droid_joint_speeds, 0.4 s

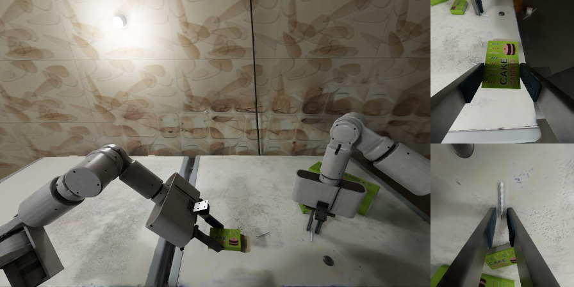R joints -8 66 31 -76 75 114 -106, 450 -299 17, 0 1 -100, 46 89 0, 15. L joints -146 -87 149 -107 -66 79 6, 373 -2 81, -4 -70 -71, -100 5 1, 51. Torso joints 87. Base. Camera 50 1 504, 90 0 -44, 0 -100 -1

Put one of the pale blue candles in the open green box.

[-0.02, -0.01, -0.01, -0.01, -0.01, -0.01, 0.00, 0.84, 0.00, 0.00, 0.00, 0.00, 0.00, 0.00, 0.00, 0.48, 0.000, 0.000, 0.000, 0.000]
